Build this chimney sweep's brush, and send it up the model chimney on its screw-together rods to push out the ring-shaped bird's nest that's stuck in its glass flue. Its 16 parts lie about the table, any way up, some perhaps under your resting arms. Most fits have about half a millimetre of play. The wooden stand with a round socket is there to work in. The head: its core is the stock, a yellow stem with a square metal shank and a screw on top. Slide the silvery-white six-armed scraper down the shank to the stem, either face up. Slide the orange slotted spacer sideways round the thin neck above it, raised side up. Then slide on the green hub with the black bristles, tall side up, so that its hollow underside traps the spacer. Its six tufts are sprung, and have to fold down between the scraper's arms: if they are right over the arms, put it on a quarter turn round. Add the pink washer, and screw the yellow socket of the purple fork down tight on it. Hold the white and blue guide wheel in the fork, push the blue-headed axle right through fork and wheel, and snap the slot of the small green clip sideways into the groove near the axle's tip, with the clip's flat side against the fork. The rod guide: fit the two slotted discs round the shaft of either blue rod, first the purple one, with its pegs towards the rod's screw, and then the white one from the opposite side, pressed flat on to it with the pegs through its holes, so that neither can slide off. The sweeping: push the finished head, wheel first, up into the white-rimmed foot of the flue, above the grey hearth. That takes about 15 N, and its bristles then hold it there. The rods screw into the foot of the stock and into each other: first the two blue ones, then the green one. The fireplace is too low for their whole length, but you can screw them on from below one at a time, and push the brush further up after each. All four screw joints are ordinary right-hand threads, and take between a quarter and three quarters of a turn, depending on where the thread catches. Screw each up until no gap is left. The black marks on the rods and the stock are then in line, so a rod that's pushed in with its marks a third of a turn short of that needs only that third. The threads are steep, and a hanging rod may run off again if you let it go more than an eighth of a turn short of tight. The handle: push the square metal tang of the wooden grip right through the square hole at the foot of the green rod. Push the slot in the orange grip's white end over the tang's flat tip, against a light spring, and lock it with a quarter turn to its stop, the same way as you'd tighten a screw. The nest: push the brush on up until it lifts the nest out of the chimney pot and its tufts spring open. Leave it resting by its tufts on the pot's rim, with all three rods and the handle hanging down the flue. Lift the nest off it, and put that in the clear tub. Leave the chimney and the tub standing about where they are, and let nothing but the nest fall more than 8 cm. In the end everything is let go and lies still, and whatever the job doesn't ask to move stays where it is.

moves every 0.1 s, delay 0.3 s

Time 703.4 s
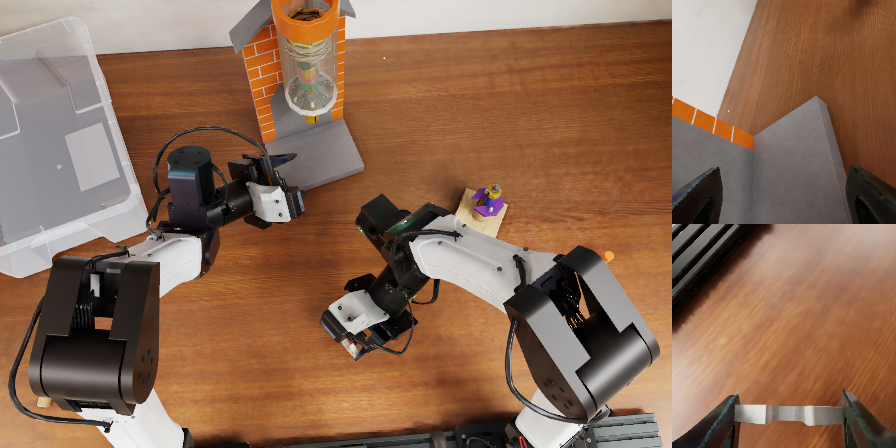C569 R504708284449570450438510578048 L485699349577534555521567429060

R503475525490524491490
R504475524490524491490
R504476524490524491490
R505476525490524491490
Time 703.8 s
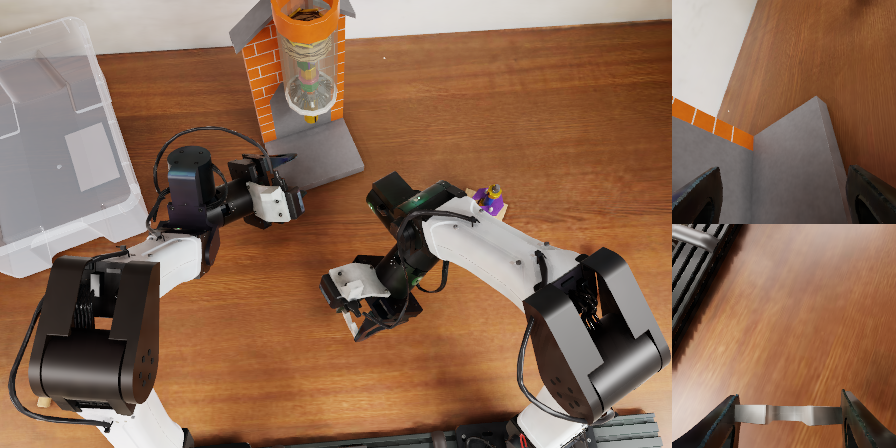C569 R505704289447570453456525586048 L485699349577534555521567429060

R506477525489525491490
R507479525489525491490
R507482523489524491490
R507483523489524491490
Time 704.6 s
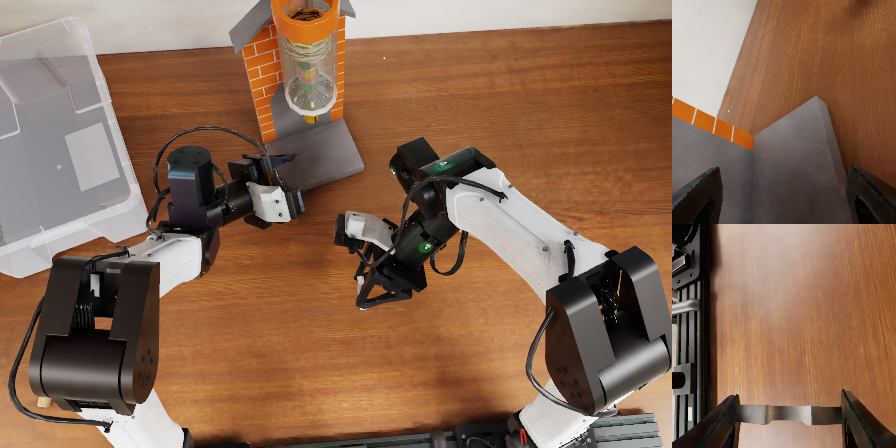C569 R509695301441570460506554584048 L485699349577534555521567429060

R511492522486524491490
R511493522485525491490
R511493522485525491490
R512492522484524491490
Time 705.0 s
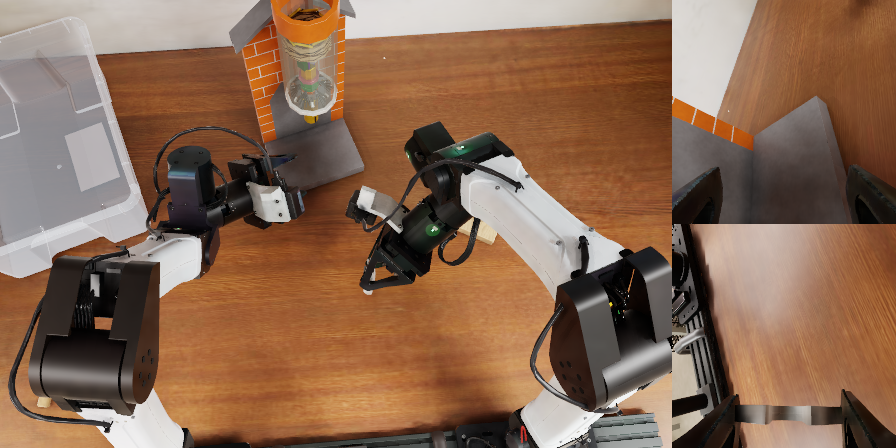C569 R511693305439570464526561574048 L485699349577534555521567429060

R512492522484524492490
R513492522485524492490
R513492521485524492490
R513492521485524492490
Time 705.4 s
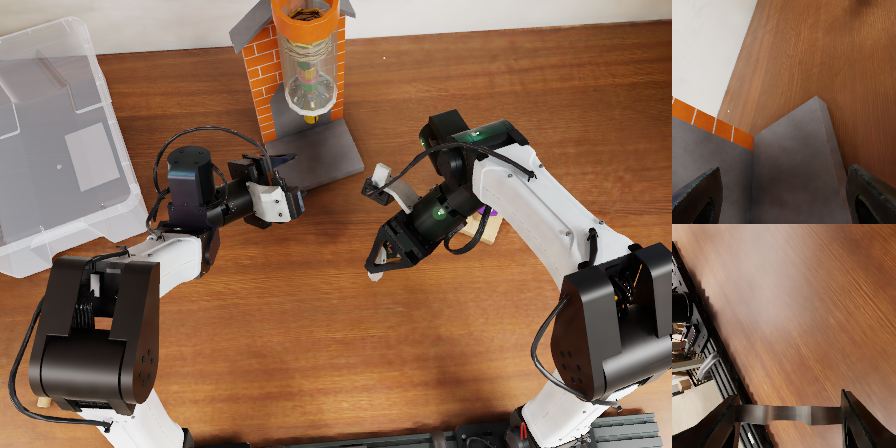C569 R514691310437570467547569556048 L485699349577534555521567429060

R514493521485524492490
R515493520484524493490
R515493519484524493490
R515493519484524493490
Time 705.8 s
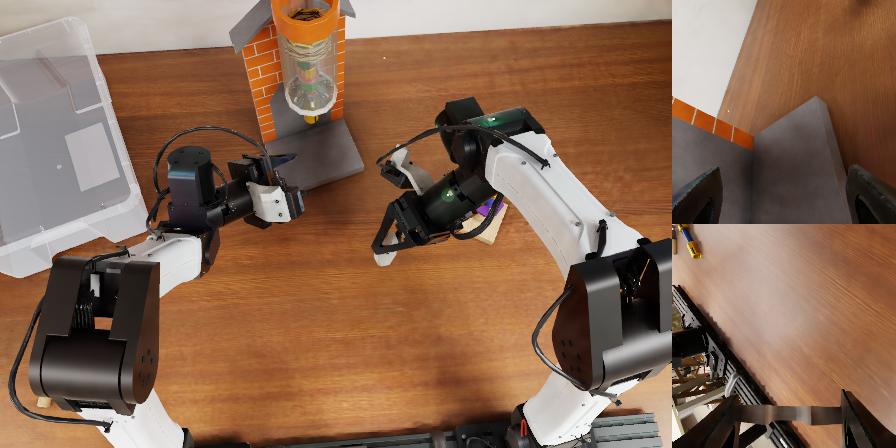C569 R518689315435570470562571533048 L485699349577534555521567429060

R515492519484524493490
R516492519484524493490
R517493519484524494490
R517493519484524494490
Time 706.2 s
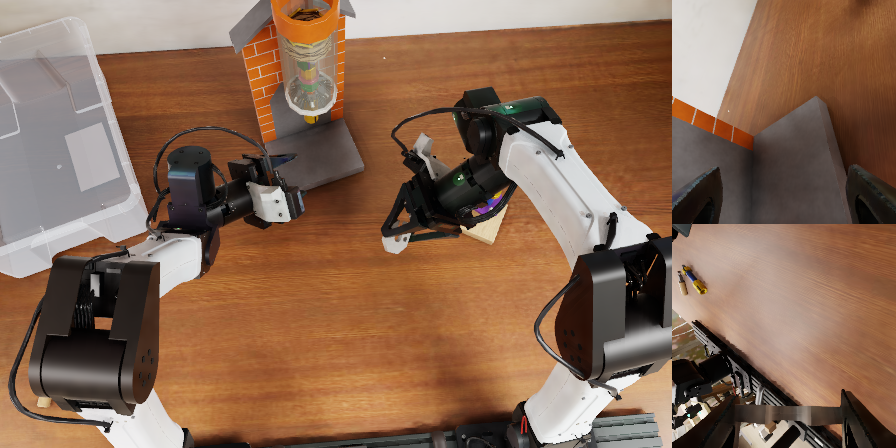C569 R522688319434570474571570506048 L485699349577534555521567429060

R517493518484524494490
R517493518484524494490
R518493517484524494490
R518494517483524494490
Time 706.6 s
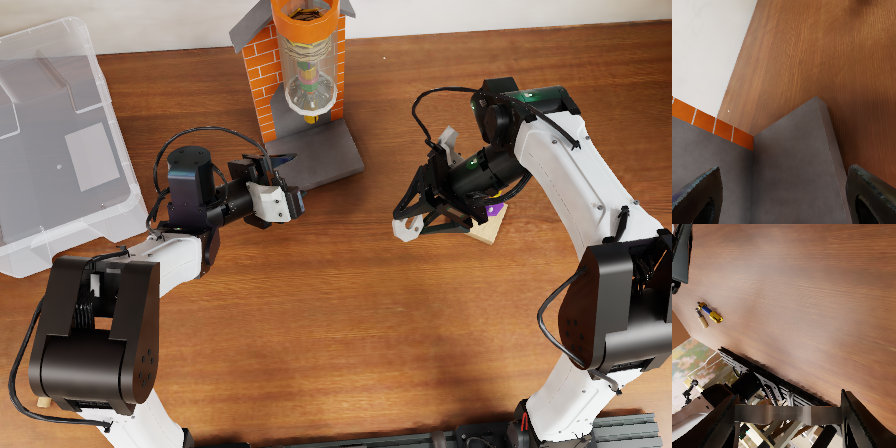C569 R526686323432570477574564479048 L485699349577534555521567429060

R519495516483524495490
R519496516483524495490
R519497516483524495490
R519498516483524495490
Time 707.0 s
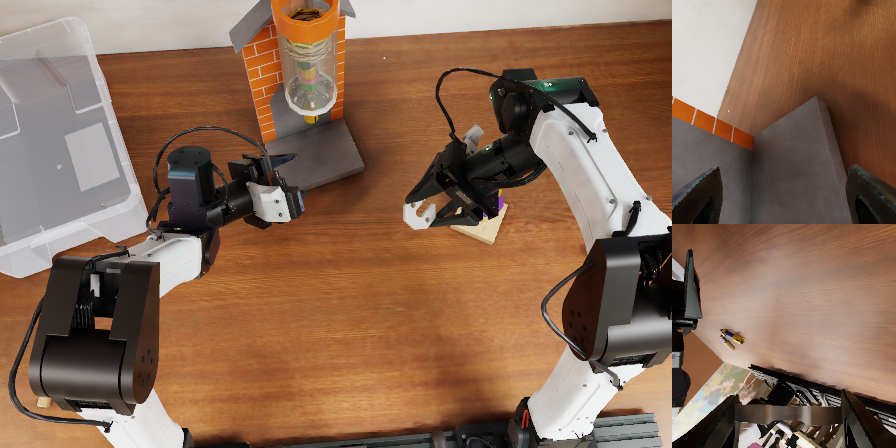C569 R530685327431570481569555453048 L485699349577534555521567429060

R520500515483524495490 L512500497503501503500
R521501514483524496490 L525500495506502506500
R519501513484522496490 L536499492509503510500
R517501512486520496490 L541500489511503512500
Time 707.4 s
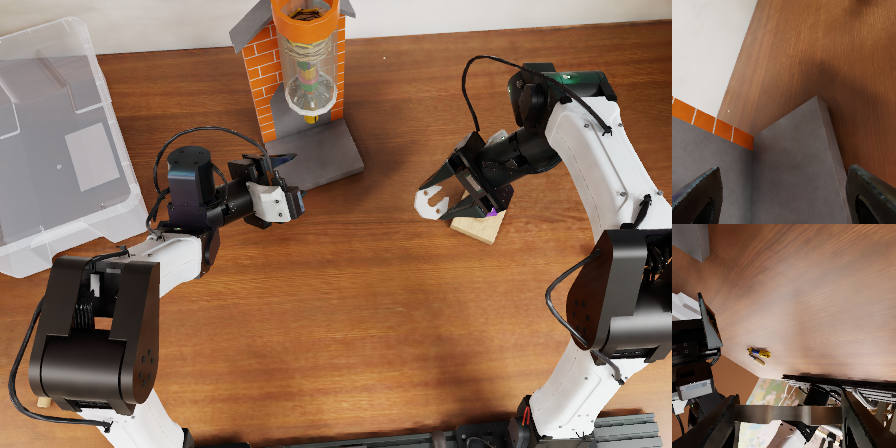C569 R535684330430570485558543430048 L485699349576534555521567429060

R516501511488518497490 L539498489513502513500
R516502511488517497490 L536497488514501513500
R517504512489517497490 L535496486515500513500
R517505512489517497490 L534495485515500512500
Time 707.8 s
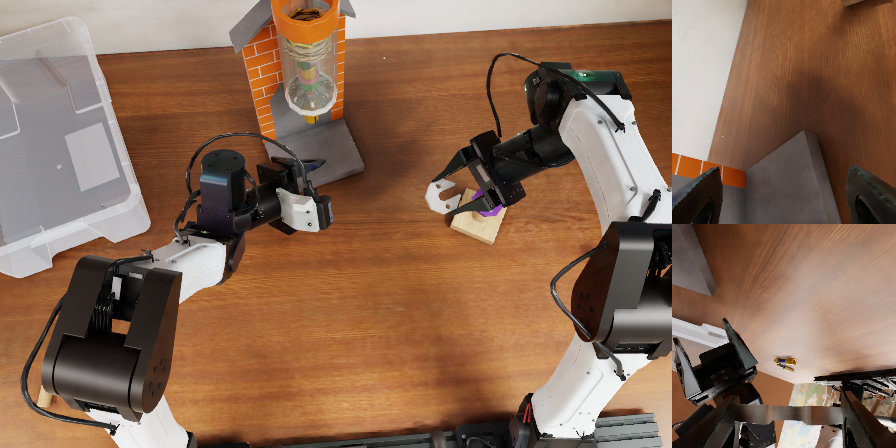C569 R540685332429570488543529414048 L498700346577536553511573433060

R517506511489516497490 L533495484515500512500
R516509511489516497490 L531494483515500512500
R516512511490516497490 L531493481515499512500
R513509509492512498490 L519494488512498508500
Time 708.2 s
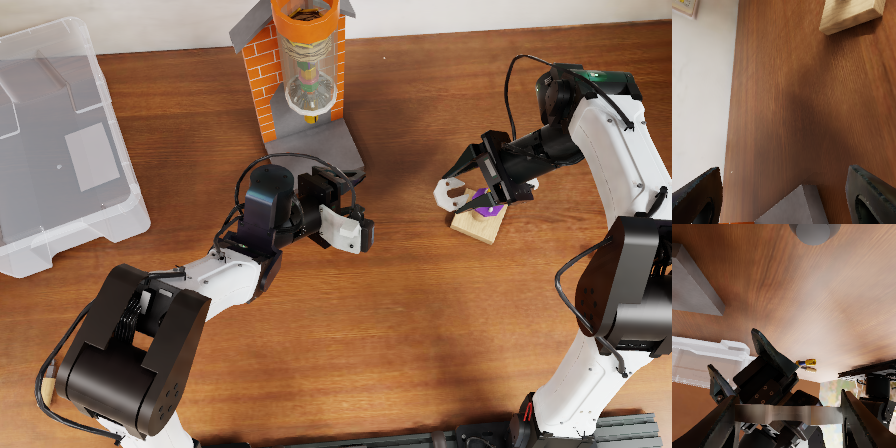C569 R543687334429570490530517406048 L512699340576537553499582443060

R512517505492510498490 L517493487513498508500
R510526503493508498490 L519493482513499508500
R510531502493507498490 L524492478514500509500
R509523500493506499490 L517492484511499506500
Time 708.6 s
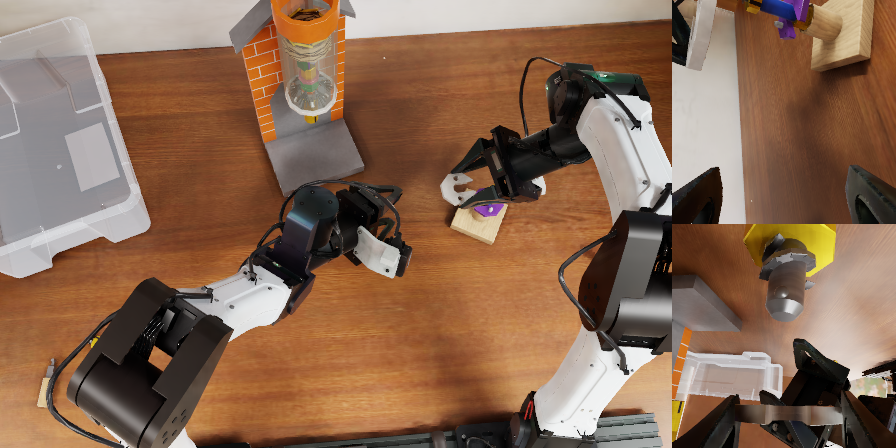C569 R546689336429570494518510402048 L523697334574538555489588454060

R509519500495505499490 L510493488510498506500
R508517500497504498490 L508494489509497505500
R507517500497503498490 L510493486509498505500
R506516499497502499490 L509494487508499504500
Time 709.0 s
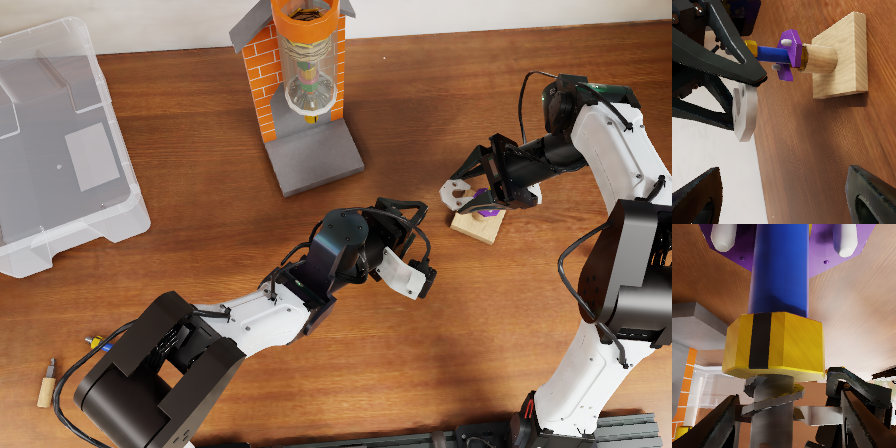C569 R547695337429570494514506401048 L531695327574536557482592464060

R506514499497502499490 L504494491506498503500
R506511499497502499490 L502494494505498503500
R506507500498502498490 L502494493505498502500
R506506501498502498490 L503495492505499502500
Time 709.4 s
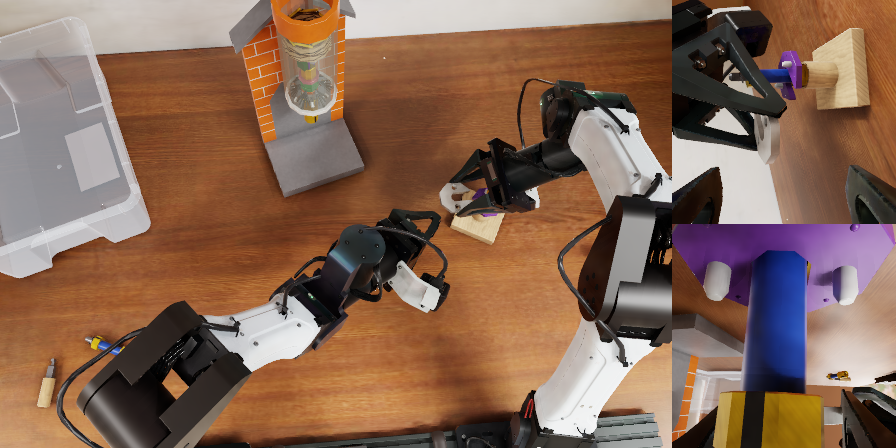C569 R547699337429570494513505401048 L535694323573536559478593471060

R506506501499502498490 L504496491505499502500
R506506500498502498490 L503496492505499502500
R506506500498502498490 L502496493504499502500
R506506499498502499490 L500496496503499501500
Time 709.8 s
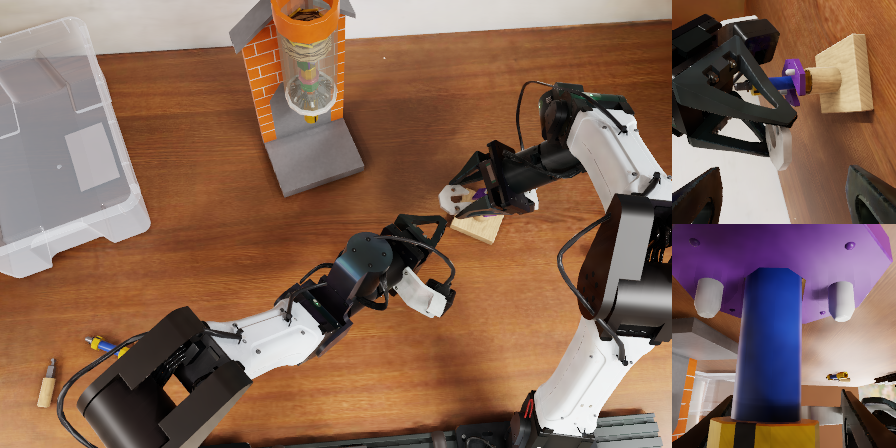C569 R547700337429570494513505401048 L537693321572535560476594474060

R506506500498502498490 L499496497503498501500
R506505500498502498490 L499496497
R506505500498502498490 L499496497
R506505500498502498490 L498496498
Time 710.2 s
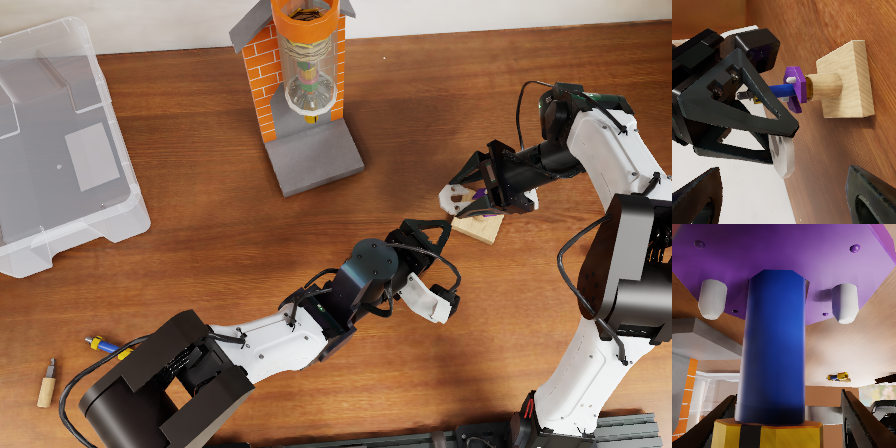C569 R547700337429570494513505401048 L538693320572534560475594476060

R507505500498502498490 L498497498
R506505500498502499490 L498497497
R506505500 L499497497
R506505500 L498497497
